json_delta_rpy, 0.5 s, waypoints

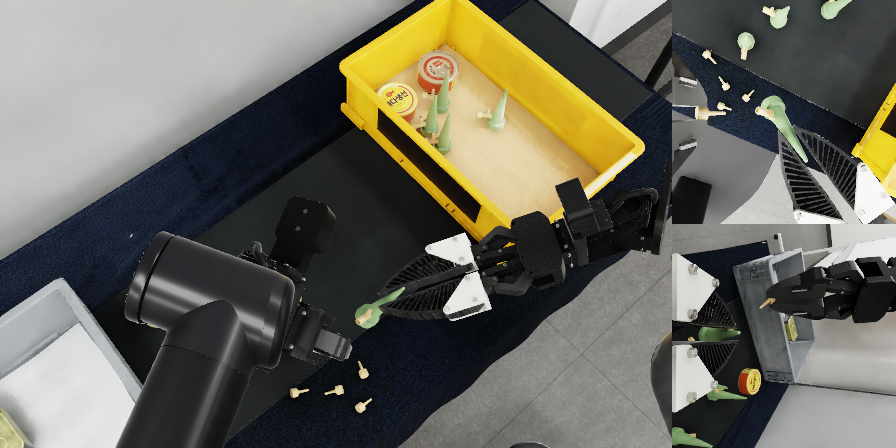R 403 -48 197, 44 83 -34, 88 -47 -2, 13. L 395 54 224, -11 -35 -93, -88 -41 26, 12. Camera 172 233 1117, 35 -29 -89, -64 -77 0

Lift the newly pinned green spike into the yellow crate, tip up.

{"right": {"position": {"x": -9.8, "y": 20.1, "z": 11.1}, "rotation": {"roll": 3.6, "pitch": -6.6, "yaw": 7.4}, "grip": 0.00}, "left": {"position": {"x": -6.3, "y": -0.6, "z": -6.8}, "rotation": {"roll": 1.9, "pitch": 2.8, "yaw": -0.1}, "grip": 0.00}}
